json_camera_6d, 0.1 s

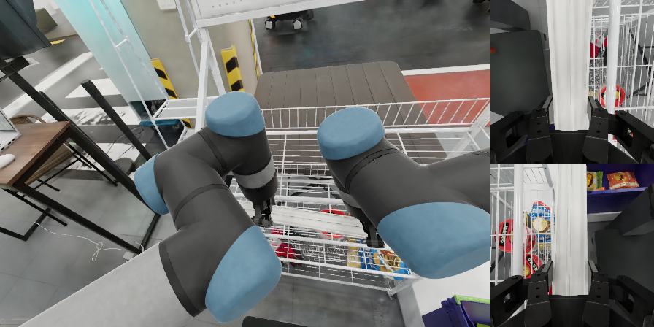R 274 136 438, 51 61 61, -22 77 -59, 40. L 57 114 494, 25 64 73, 23 -77 60, 39. Camera 1400, -19 -63 -75
{"right": {"position": [0.274, 0.136, 0.438], "rotation": [0.833, -0.164, -0.528, -0.225, 0.772, -0.594], "gripper": 0.040}, "left": {"position": [0.057, 0.114, 0.494], "rotation": [-0.939, -0.015, 0.343, 0.230, -0.769, 0.596], "gripper": 0.039}}

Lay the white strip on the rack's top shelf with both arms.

{"right": {"position": [0.277, 0.115, 0.435], "rotation": [0.819, -0.169, -0.548, -0.237, 0.770, -0.592], "gripper": 0.000}, "left": {"position": [0.057, 0.092, 0.495], "rotation": [-0.934, -0.011, 0.356, 0.235, -0.771, 0.592], "gripper": 0.000}}
